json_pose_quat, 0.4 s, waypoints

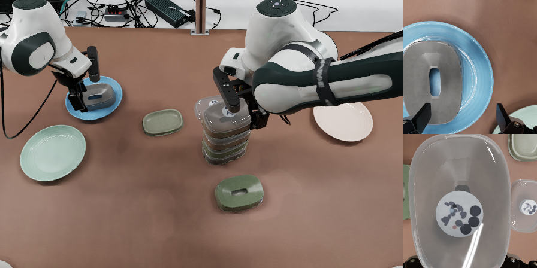R 447 -132 152, 1 0 -100, 94 35 1, 83. L 554 390 68, -3 -1 -100, -97 -26 3, 88. Camera 0 0 802, 51 0 -86, 1 -100 1
{"right": {"position": [0.447, -0.132, 0.152], "rotation": [0.004, 0.571, 0.821, 0.004], "gripper": 0.083}, "left": {"position": [0.554, 0.390, 0.068], "rotation": [0.012, 0.793, -0.609, -0.008], "gripper": 0.088}}

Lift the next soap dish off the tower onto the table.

{"right": {"position": [0.473, -0.285, 0.160], "rotation": [-0.001, 0.596, 0.803, 0.001], "gripper": 0.073}, "left": {"position": [0.447, 0.250, 0.080], "rotation": [0.002, 0.789, -0.614, -0.001]}}
